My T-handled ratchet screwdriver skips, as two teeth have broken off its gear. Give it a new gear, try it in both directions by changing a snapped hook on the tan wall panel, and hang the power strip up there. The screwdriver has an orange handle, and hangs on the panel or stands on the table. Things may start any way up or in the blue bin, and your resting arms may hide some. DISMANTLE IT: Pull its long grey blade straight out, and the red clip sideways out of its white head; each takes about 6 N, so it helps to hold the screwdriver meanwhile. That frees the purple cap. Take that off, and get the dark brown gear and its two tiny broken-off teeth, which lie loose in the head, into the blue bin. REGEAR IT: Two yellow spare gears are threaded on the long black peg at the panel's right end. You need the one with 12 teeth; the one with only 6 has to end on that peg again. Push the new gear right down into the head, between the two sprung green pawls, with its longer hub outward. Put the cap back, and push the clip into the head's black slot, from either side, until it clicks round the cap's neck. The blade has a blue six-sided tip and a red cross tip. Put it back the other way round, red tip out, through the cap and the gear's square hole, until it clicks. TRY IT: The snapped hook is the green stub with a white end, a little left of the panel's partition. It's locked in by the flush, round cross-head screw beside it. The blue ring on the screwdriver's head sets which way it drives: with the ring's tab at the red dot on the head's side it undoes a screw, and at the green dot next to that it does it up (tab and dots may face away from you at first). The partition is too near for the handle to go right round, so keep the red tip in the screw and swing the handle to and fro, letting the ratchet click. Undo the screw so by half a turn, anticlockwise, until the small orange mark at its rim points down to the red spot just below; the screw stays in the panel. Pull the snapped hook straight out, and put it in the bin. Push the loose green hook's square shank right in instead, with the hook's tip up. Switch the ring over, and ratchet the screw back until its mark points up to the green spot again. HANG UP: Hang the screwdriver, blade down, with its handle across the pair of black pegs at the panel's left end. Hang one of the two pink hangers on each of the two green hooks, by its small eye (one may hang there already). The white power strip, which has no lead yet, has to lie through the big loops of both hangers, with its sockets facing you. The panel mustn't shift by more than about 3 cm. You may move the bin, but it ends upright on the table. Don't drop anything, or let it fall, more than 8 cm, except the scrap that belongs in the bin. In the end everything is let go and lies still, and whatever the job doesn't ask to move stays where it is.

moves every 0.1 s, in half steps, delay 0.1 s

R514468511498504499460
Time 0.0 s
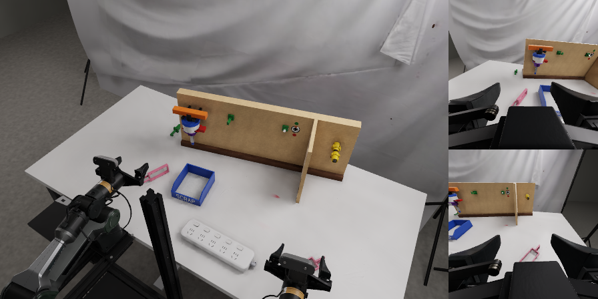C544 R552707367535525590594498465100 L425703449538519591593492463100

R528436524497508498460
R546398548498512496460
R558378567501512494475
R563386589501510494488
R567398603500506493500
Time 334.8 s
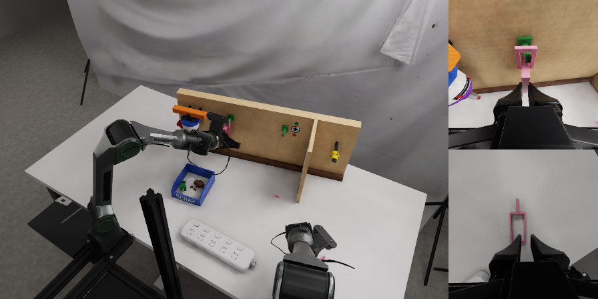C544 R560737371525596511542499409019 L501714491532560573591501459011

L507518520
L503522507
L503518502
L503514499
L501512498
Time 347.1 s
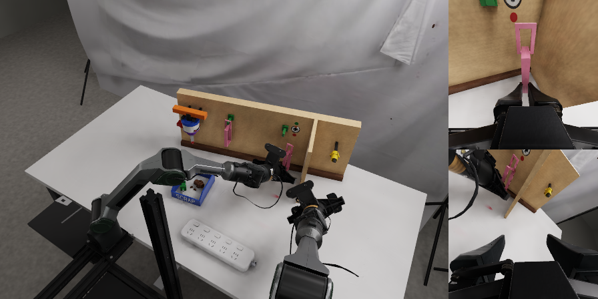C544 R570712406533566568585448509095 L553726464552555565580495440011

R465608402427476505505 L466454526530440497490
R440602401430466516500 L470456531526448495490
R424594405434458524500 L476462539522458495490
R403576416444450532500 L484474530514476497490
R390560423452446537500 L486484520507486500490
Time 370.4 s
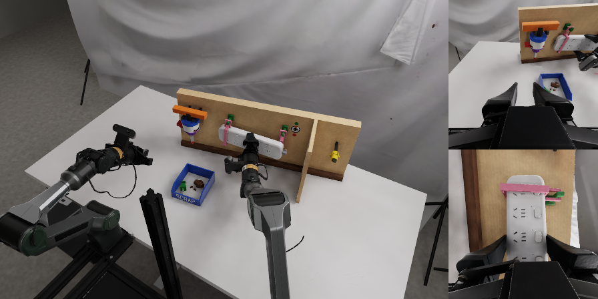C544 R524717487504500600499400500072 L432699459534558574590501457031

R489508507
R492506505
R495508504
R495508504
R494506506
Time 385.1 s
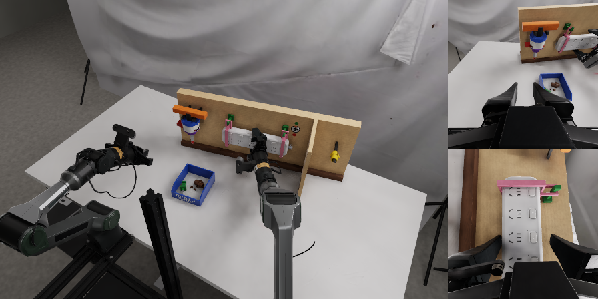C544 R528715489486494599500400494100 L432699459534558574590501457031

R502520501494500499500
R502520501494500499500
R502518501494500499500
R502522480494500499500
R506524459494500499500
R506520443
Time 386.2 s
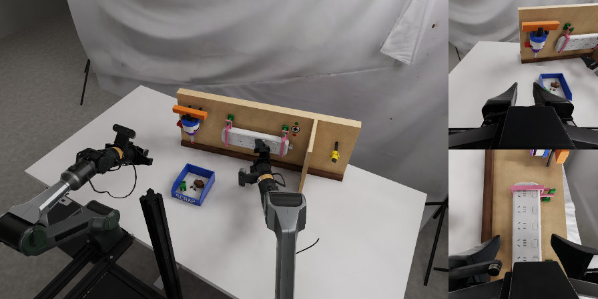C544 R531718473487502599499400502100 L432699459534558574590501457031

R506470439489498496500
R506476443488498497500
R506486443485500498500
R505490445484500500500
R503494455487500499500
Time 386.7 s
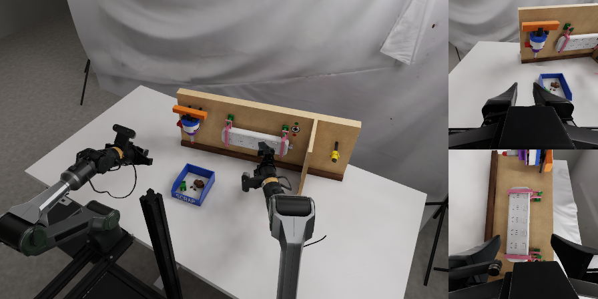C544 R533710462487510599497400509100 L432699459534558574590501457031

R504496463488500500500
R503498467488500500500
R501500471490500501500
R501500475493500500500
R500502477493500500500
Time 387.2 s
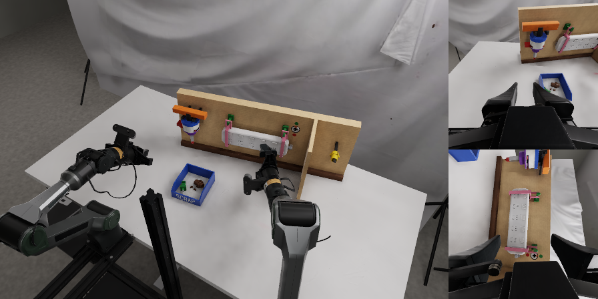C544 R533708456487514598496401514100 L432699459534558574590501457031

R502502478493500500500
R503502476493500500500
R502504478493500500500
R500506484
R499508490
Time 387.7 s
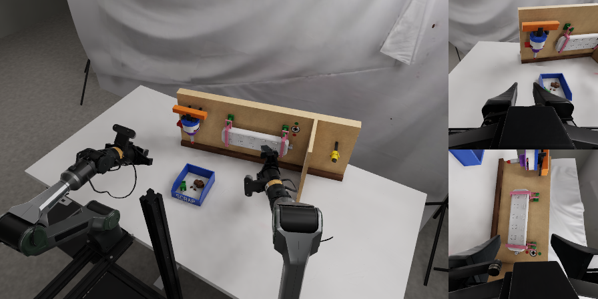C544 R534706453487517598496402517100 L432699459534558574590501457031

R500508493
R500508493
R499506495
R499504497
hold
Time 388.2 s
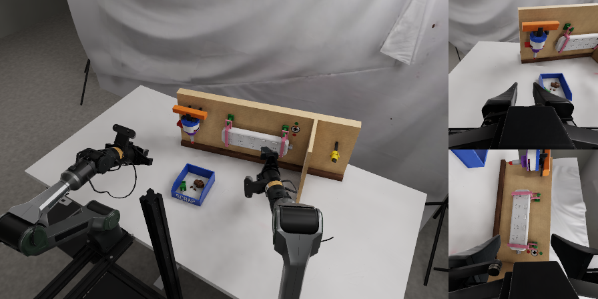C544 R534707452487519597496402518100 L432699459534558574590501457031

hold
hold
hold
hold
hold
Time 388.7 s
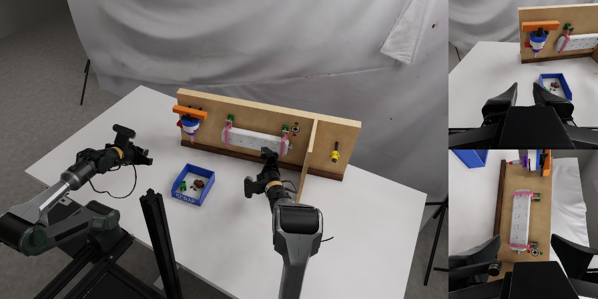C544 R534707452487519597496402519100 L432699459534558574590501457031

hold
hold
hold
hold
hold
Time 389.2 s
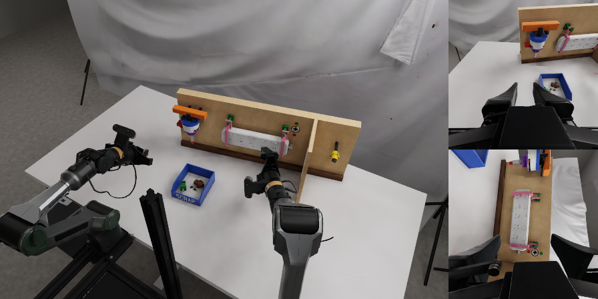C544 R534707452487519597496402519100 L432699459534558574590501457031

hold
hold
hold
hold
hold
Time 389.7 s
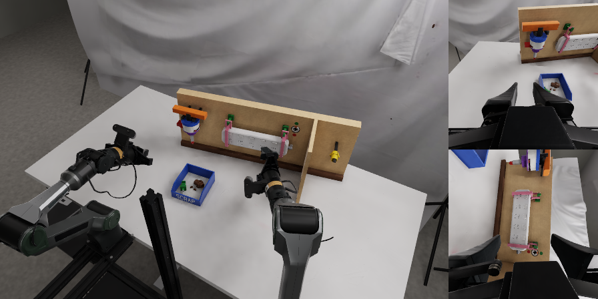C544 R534707452487519597496402519100 L432699459534558574590501457031

done
